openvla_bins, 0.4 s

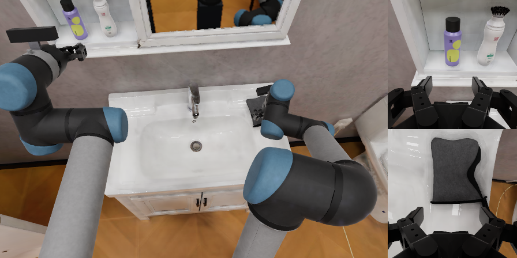R 318 -57 1113, 9 25 96, 97 -23 -3, 85. L -348 -220 693, -7 -52 85, 100 -8 4, 62. Camera 1005, 0 -47 -88

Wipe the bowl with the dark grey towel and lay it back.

118 106 165 132 140 124 255 128 128 128 128 128 128 185
